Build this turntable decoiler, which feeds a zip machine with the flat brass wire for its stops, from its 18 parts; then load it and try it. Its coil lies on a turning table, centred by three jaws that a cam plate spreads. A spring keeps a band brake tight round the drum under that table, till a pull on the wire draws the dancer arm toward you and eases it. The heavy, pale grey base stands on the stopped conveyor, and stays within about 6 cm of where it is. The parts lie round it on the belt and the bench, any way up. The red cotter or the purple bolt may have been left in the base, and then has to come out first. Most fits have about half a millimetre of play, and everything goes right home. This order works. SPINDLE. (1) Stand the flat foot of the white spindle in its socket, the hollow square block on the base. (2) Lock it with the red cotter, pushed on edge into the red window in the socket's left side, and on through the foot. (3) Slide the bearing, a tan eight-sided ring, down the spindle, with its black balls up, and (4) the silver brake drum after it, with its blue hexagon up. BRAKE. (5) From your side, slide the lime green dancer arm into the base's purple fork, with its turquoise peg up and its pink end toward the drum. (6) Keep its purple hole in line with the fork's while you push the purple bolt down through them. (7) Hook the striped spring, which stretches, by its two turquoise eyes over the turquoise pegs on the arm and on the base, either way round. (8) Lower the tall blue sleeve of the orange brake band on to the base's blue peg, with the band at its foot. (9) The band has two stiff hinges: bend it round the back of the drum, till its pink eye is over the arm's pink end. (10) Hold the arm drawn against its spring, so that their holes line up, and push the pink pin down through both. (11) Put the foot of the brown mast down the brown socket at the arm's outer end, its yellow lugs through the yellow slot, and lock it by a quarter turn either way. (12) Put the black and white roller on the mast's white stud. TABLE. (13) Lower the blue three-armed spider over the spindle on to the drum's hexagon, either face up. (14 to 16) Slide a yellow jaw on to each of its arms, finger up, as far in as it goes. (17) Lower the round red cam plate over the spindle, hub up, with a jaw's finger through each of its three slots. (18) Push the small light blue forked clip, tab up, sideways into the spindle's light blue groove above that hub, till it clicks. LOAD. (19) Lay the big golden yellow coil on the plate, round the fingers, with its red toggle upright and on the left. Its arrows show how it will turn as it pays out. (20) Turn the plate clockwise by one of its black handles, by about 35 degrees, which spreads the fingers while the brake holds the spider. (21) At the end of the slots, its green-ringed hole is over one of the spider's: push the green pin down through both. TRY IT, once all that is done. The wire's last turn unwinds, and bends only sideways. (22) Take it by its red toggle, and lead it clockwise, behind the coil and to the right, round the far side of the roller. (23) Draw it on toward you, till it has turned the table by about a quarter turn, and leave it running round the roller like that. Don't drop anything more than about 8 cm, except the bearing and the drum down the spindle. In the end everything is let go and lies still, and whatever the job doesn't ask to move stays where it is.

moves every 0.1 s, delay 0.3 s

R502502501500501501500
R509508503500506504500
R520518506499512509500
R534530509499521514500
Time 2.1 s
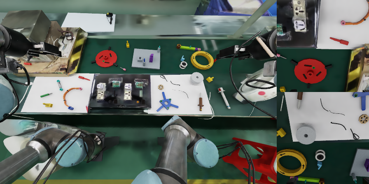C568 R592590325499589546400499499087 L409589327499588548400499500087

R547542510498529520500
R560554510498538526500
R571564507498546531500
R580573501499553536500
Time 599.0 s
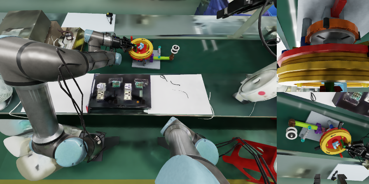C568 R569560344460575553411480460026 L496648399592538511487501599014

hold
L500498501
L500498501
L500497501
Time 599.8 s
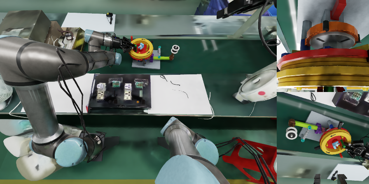C568 R569560344460575553411480460026 L496649399592539511488501599020

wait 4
L497499499
L494498499
L492497499
L490497498
L490496498
L491497498
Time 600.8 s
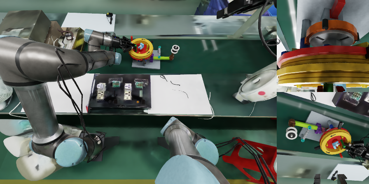C568 R569560344460575553411480460026 L495648399592539511487501599020

L491497499
L492497499
L494498499
L494498499
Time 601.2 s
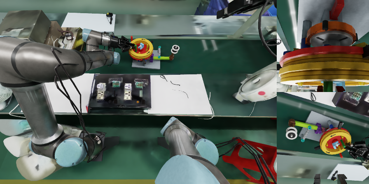C568 R569560344460575553411480460026 L493647398592539511487501599020

L495498499
L495498499
L495498499
L495499499
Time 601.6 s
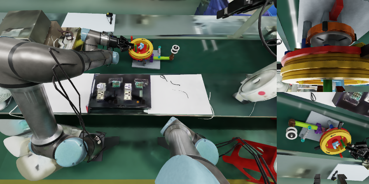C568 R569560344460575553411480460026 L492646398592539511487501599020

L496499499
L496499499
L496499499
L496499499
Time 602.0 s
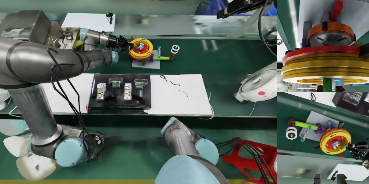C568 R569560344460575553411480460026 L491646398592539511487501599020

L496499499
L496499499
L496499499
L496499499
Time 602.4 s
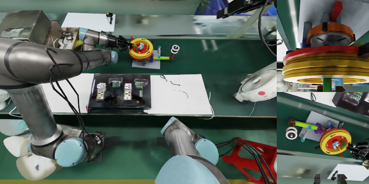C568 R569560344460575553411480460026 L490646398592539511487501599020

L496499499
L497499499
L498499499
hold
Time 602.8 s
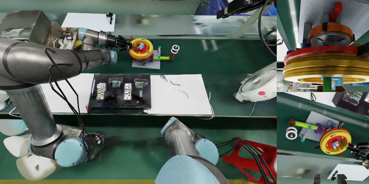C568 R569560344460575553411480460026 L489645398592539511487501599020

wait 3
L495493501496496503500
L484478501489488511500
L471464498482479518500
L466461494481477520500
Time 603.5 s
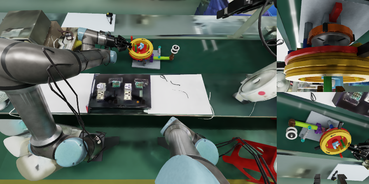C568 R569560344460575553411480460026 L488645398592539511487501599020

L473469493485482516500
L481480493490488511500
L489490496495493506500
L495495498497496503500
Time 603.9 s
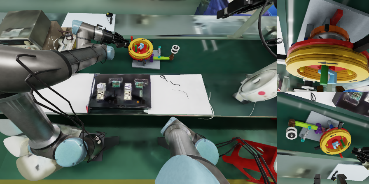C568 R569560344460575553411480460026 L483638398584551518474510596020

L498498499
hold
hold
hold
